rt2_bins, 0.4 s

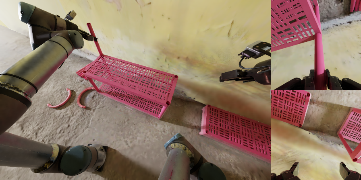R 370 -365 435, 47 -1 -88, -1 100 -2, 87. L 676 365 436, 58 -48 -66, 64 77 1, 27. Camera 74 1 774, 53 10 -84, 11 -99 -5

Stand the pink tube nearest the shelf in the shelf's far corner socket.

0 128 128 128 128 128 128 2 112 141 140 128 128 128 0
